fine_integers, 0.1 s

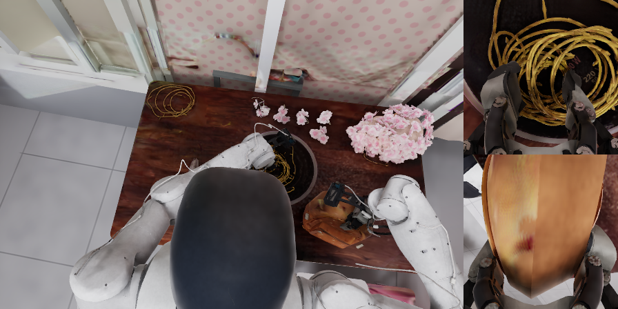R 235 -382 199, -6 19 -98, 88 -46 -14, 82. L 461 -145 30, 20 -28 -94, -81 -59 0, 45. Camera 61 -8 1225, 33 1 -95, 7 -100 1
23496,-38205,19921,-25333,-15096,-698,8171,46076,-14492,3019,26298,-13318,4634,4505

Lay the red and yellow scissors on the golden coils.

23498,-38196,19924,-25331,-15097,-693,4368,45990,-14103,6261,26333,-13277,4613,4618
